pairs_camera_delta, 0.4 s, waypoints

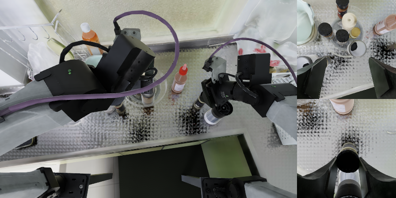R 221 -13 573, -39 -14 91, 80 -54 26, 37. L -44 -61 465, 14 -42 90, 99 9 -11, 79. Camera 618, 0 -42 -91

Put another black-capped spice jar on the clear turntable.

R: position x=-15 y=-34 z=-48 rotation rx=+0.8 ry=-0.3 rz=-0.9 grip=-13 | L: position x=-36 y=+23 z=+23 rotation rx=-4.2 ry=+3.4 rz=+18.9 grip=+1
